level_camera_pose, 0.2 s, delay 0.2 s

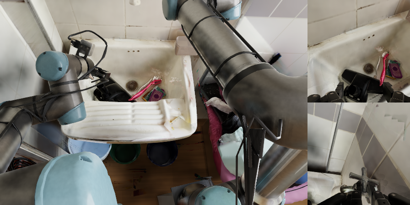R 17 492 655, -79 54 29, 11 -35 93, 17. L -144 743 458, 22 84 50, 91 0 -40, 71. Camera 862, 9 91 40, 99 -10 0
R504623414421554529511465593017 L464686364522584550591500460071

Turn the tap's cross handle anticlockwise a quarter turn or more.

R514617408421554529511466593035 L464686364522584550592500460071
